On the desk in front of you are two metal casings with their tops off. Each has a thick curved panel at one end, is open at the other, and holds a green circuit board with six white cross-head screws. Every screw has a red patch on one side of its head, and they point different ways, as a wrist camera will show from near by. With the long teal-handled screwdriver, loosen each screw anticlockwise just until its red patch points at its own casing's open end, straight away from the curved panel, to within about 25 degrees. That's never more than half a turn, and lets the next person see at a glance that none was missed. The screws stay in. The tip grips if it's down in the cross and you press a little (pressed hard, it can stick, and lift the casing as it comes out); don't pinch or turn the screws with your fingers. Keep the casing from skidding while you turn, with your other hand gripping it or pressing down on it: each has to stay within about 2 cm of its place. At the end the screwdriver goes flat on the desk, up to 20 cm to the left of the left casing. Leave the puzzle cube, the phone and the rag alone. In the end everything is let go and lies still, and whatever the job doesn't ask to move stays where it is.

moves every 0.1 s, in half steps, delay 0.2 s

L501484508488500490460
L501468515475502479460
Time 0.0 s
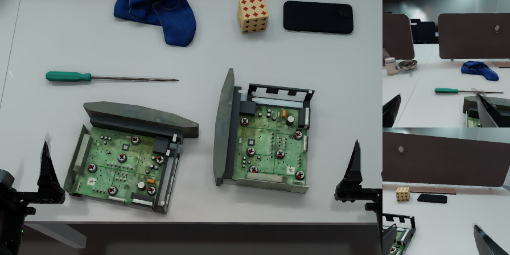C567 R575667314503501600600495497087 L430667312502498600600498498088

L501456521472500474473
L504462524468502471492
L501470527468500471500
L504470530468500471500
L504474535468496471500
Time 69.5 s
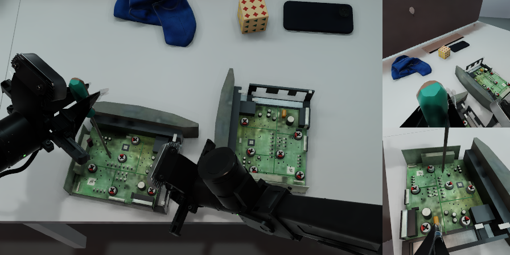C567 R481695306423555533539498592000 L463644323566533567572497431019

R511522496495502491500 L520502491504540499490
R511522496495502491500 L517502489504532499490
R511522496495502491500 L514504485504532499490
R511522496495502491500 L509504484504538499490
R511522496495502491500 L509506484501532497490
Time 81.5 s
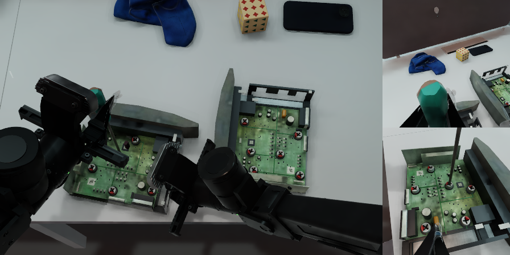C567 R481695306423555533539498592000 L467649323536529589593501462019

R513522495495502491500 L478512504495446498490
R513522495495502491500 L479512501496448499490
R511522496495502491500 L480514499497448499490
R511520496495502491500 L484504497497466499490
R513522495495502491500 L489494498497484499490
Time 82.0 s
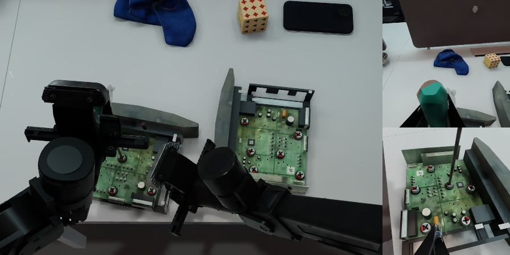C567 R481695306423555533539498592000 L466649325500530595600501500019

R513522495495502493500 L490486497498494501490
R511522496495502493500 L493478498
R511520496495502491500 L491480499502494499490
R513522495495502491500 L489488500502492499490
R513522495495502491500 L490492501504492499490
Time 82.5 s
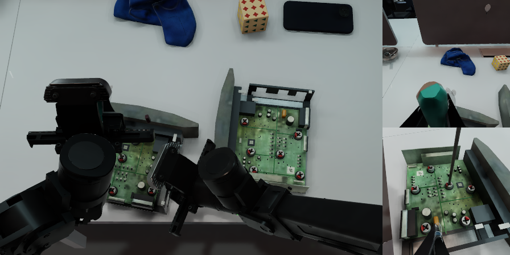C567 R481695306423555533539498592000 L466648324497533595600501503019

R511522496495502491500 L490492501504492501490
R511522496495502491500 L490490501504492501490
R511522496495502491500 L488490502504492501490
R511522496495502491500 L488492502504492499490
R513522495495502491500 L492492503504496499490
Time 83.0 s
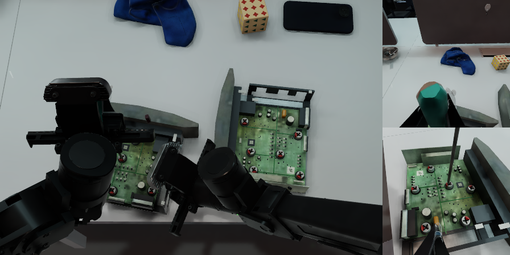C567 R481695306423555533539498592000 L466648324496533594600501504019

R513522495495502491500 L496494501
R511522496495502491500 L498496501
R511522496495502491500
R511522496495502491500
R511522496495502491500
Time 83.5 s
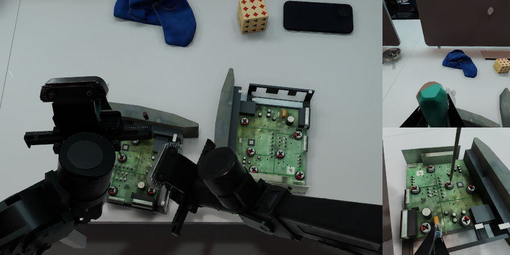C567 R481695306423555533539498592000 L465646325494531595600500506019

R511522496495502491500
R511522496495502491500
R511522496495502491500 L503494501500516500490
R513522495495502491500 L506488500500532500490
R511520496495502493500 L513480502500544500490
R511522496495502491500 L520482503499550503490
R511522496495502491500 L526490508497552503490
R513522495495502491500 L528496507497552503490
R511522496495502491500 L531498508498552501490
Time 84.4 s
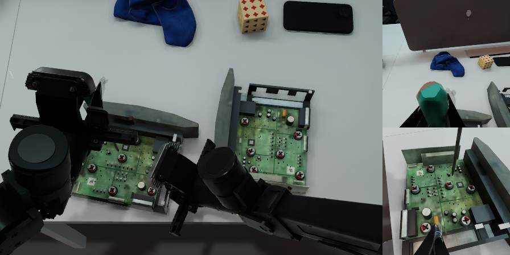C567 R481695306423555533539498592000 L465643325518531593598499481019

R511522496495502491500 L532498507500552500490
R511522496495502493500 L535496509500552500490
R513522495495502491500 L533492509502552499490
R513522495495502491500 L532490507503552497490
R513522495495502491500 L532492506503554497490
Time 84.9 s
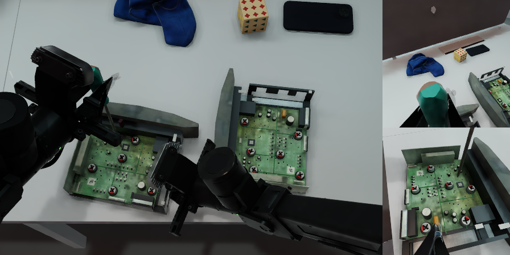C567 R481695306423555533539498592000 L468644329549534580586499449019

R511522496495502491500 L529492503503554497490
R511522496495502491500 L527492499504552499490
R513522495495502491500 L524498491502552499490
R513522495495502491500 L519502489499552498490
R511522496495502491500 L515508484499552498490
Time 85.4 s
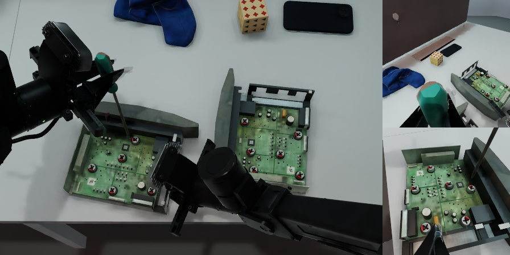C567 R481695306423555533539498592000 L471643332574533558562499421019

R511522496495502491500 L514510480499550498490
R513522495495502491500 L512506479499538496490
R511522496495502491500 L509504478499538496490
R511522496495502491500 L508502480501544496490
R511522496495502491500 L508502480498534494490
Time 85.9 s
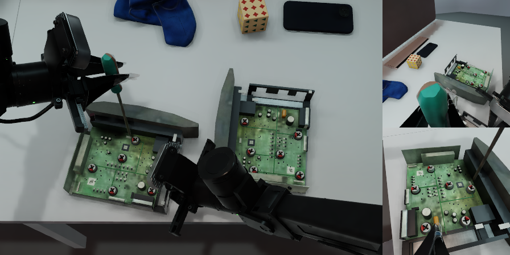C567 R481695306423555533539498592000 L472646332588534532535499406019

R513522495495502491500 L507498478497518492490
R511522496495502491500 L507488483499510492490
R511522496495502491500 L506486487499508492490
R511522496495502491500 L506486487497506492490
R513522495495502491500 L504488488497506492490
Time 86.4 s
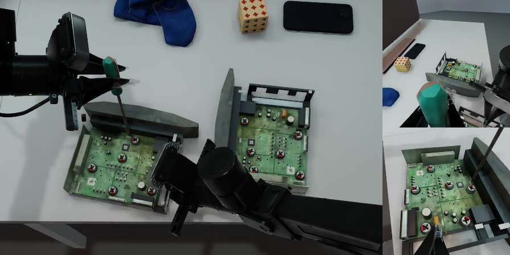C567 R481695306423555533539498592000 L472648331592535519521499402019

R513522495495502491500 L503492490498504494490
R511522496495502491500 L502494495
R511522496495502491500
R513522495495502491500
R513522495495502493500
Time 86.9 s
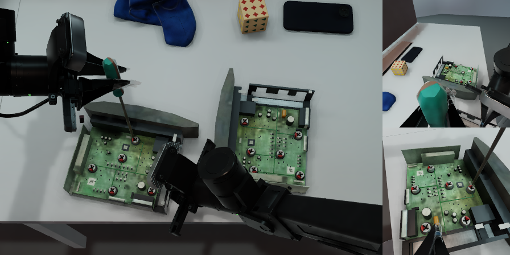C567 R481695306423555533539498592000 L473646330593532517518498402019

R511522496495502491500
R511520496495502491500
R511522496495502491500
R511522496495502491500
R511522496495502491500
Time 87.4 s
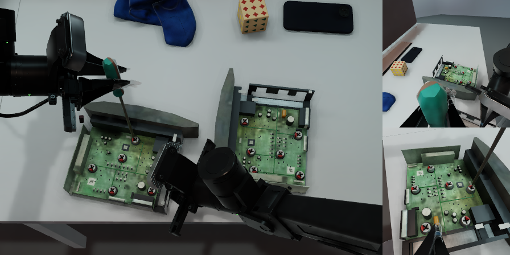C567 R481695306423555533539498592000 L473646330593532517518498402019

R513522495495502491500 L500506500
R513522495495502493500 L498510501
R511522496495502493500 L498516501
R511522496495502491500 L501520502
R511522496495502491500 L501524502
R511522496495502491500 L499526503
R511522496495502491500 L498518505500482500490
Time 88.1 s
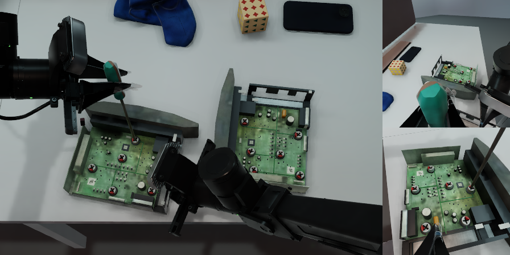C567 R481695306423555533539498592000 L473648330594531516518497402019

R511522496495502491500 L497514510499464503490
R511522496495502491500 L496516518496452506490
R511522496495502491500 L493516522493448505490
R511522496495502491500 L490516520494446502490
R511522496495502491500 L490516520494446502490
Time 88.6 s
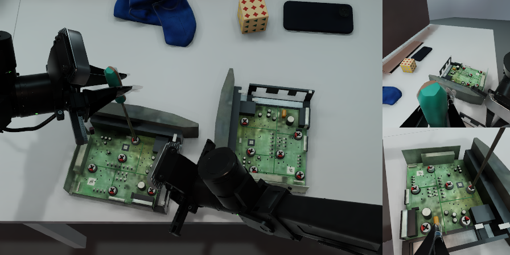C567 R481695306423555533539498592000 L473649329590529533534500406020

R511522496495502491500 L490516520492446503490
R511522496495502491500 L488516519492448503490
R511522496495502491500 L485516518494448500490
R511522496495502491500 L485516516494446500490
R511522496495502491500 L484516514494446500490
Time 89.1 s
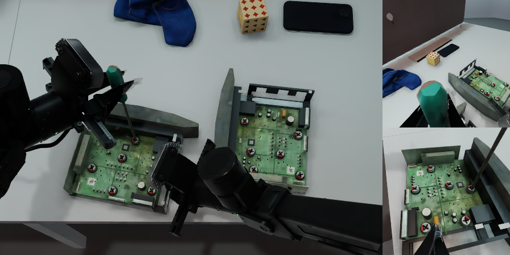C567 R481695306423555533539498592000 L474649331572530563565501424020

R511522496495502491500 L484516514494448500490
R511522496495502491500 L483516512496448499490
R511522496495502491500 L481516511496448499490
R511522496495502491500 L480516509496448499490
R511522496495502491500 L479516507496448499490
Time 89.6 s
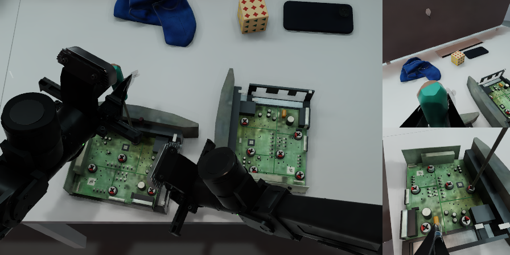C567 R481695306423555533539498592000 L473649332545530584588501453020

R511522496495502491500 L479516507496448499490
R513522495495502491500 L481516505496448499490
R513522495495502491500 L480516503496448499490
R511522496495502491500 L479516501497448499490
R511522496495502493500 L485506499497466499490
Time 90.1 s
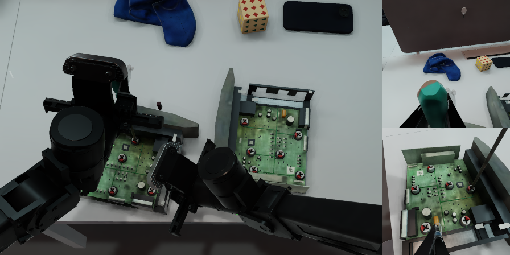C567 R481695306423555533539498592000 L472649334512530595599501487020

R513522495495502491500 L487494498497482499490
R513522495495502491500 L491488499498492501490
R511522496495502491500 L493480498
R511522496495502491500 L493484498
R513522495495502491500 L492492501503494501490
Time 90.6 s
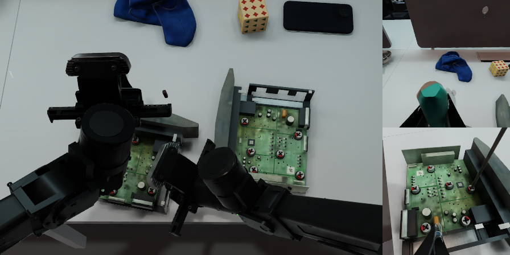C567 R481695306423555533539498592000 L472648334497532595600501503020

R513522495495502491500 L490494501503494501490
R511522496495502491500 L490494501503494501490
R511522496495502491500 L490494501503492501490
R513522495495502491500 L490494501504492499490
R511522496495502491500 L490494501503492501490
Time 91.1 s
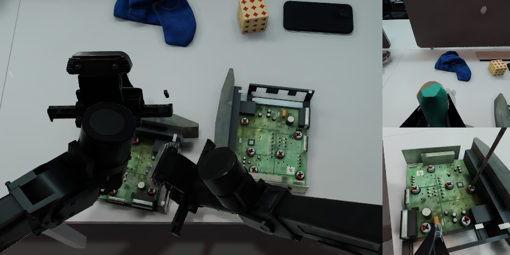C567 R481695306423555533539498592000 L472647334497533595600501502020

R511522496495502491500 L494496502
R513522495495502491500 L496498501
R513522495495502491500
R511522496495502491500
R511522496495502491500
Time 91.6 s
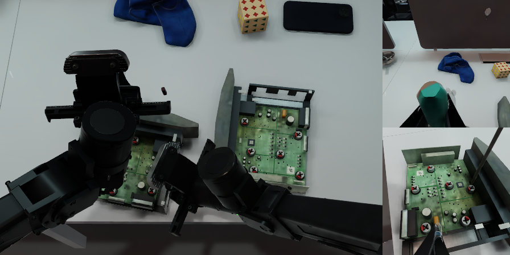C567 R481695306423555533539498592000 L471647334494532595600502506020

R513522495495502491500 L504486499502516499490
R513522495495502491500 L508472499501532497490
R511522496495502491500 L524474489499542498490
R511522496495502491500 L539488478499546503490
R513522495495502491500 L550500467499546503490
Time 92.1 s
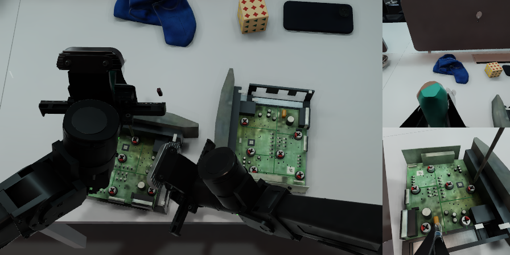C567 R481695306423555533539498592000 L471643333507531595600499493020

R511522496495502491500 L549504463499544503490
R511522496495502493500 L535506475499530503490
R511520496495502493500 L532504476501528502490
R513522495495502491500 L532504476499526503490
R513522495495502491500 L532500476500526500490
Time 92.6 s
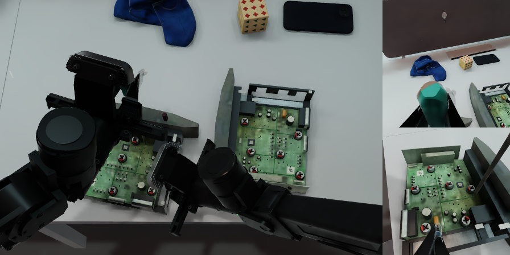C567 R481695306423555533539498592000 L478642328531531590595499468020

R511522496495502491500 L525500480500522500490
R511522496495502491500 L520504484501524502490
R513522495495502491500 L519508487501528502490
R511522496495502491500 L518510485500530500490
R511522496495502491500 L517504488500522500490
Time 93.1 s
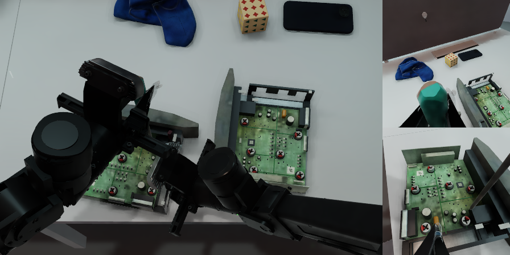C567 R481695306423555533539498592000 L483643323547532582587499451020

R511522496495502491500 L514504491502528499490
R511522496495502491500 L510510492502536499490
R513522495495502491500 L512508492502530499490
R513522495495502491500 L513500489502520499490
R511522496495502491500 L510498492502510499490
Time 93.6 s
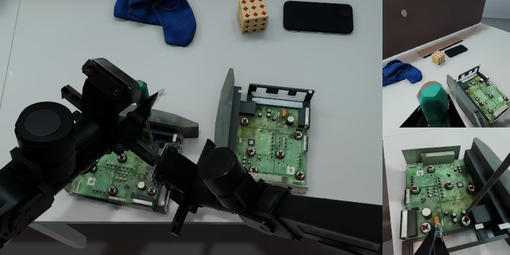C567 R481695306423555533539498592000 L484645323560533573578499437020

R511522496495502491500 L507498495502506499490
R511522496495502491500 L505498496
R513522495495502491500 L505498496
R513522495495502491500 L503498497
R511522496495502491500
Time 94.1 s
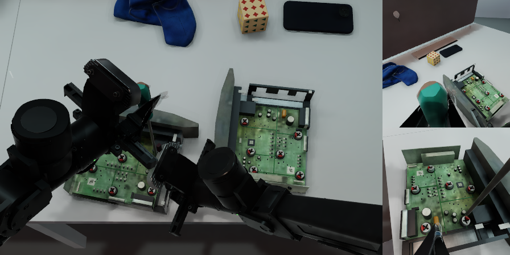C567 R481695306423555533539498592000 L485645322564532570574499433020

R511522496495502491500
R513522495495502491500
R513522495495502491500
R511522496495502491500 L502502499
R511522496495502491500 L502506499
R513522495495502491500 L502508499
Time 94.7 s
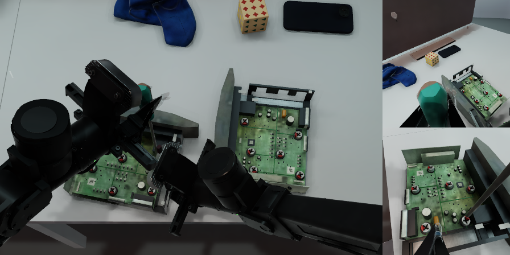C567 R481695306423555533539498592000 L485645321565532569573499432020

R511522496495502491500 L500510500
R511522496495502491500 L498512501
R513520495495502491500 L498516501
R513520495495502491500 L498520501
R511522496495502491500 L498526501
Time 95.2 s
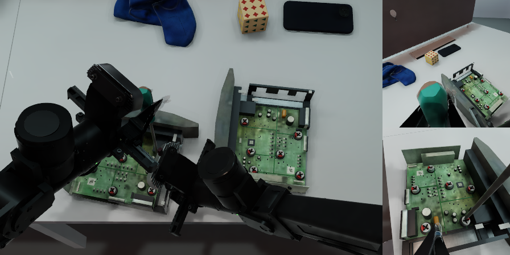C567 R481695306423555533539498592000 L485648321565531569573499432020

R511522496495502491500 L497518503500482500490
R513522495495502493500 L495514504496466501490
R513522495495502493500 L487516507494454502490
R511522496495502491500 L486516507494452502490
R511522496495502491500 L486516507494452502490
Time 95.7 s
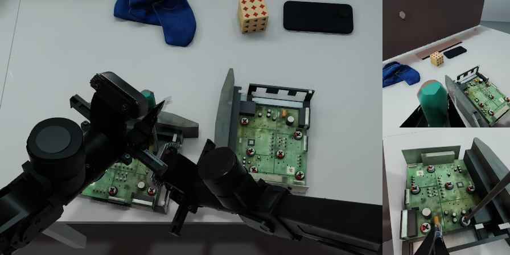C567 R481694306423555533539498592000 L486649322554529579583500444020

R511522496495502491500 L485516505494452502490
R511522496495502491500 L486516503494452502490
R511522496495502491500 L486516503494452502490
R511522496495502491500 L485516501494454502490
R511522496495502491500 L485516501494454500490
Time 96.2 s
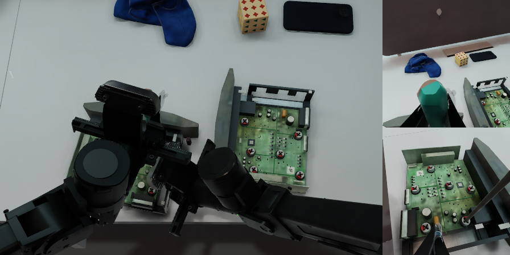C567 R481695306423555533539498592000 L485649323522529593597501477020

R511522496495502491500 L485514499496454499490
R511522496495502491500 L486514497496454501490
R511522496495502491500 L488514496496456501490
R511522496495502491500 L487514494496456499490
R511522496495502491500 L489514493497462499490
